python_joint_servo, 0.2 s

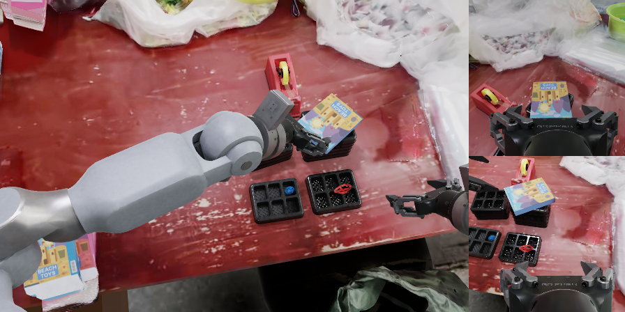R joints -30 -12 -43 126 91 -20 16, 369 -390 151, 56 9 -82, 16 -99 0, 90. L joints 3 -73 54 -86 -77 37 -17, 534 -232 185, 41 -65 -64, -85 -53 0, 102. Camera 87 10 1030, 42 -7 -90, -17 -98 0
right.servo_j([-0.518, -0.212, -0.753, 2.194, 1.591, -0.343, 0.281])
right.gripper.move(0.090)
left.servo_j([0.060, -1.282, 0.944, -1.507, -1.352, 0.642, -0.304])
left.gripper.move(0.102)

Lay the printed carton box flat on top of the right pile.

finish()
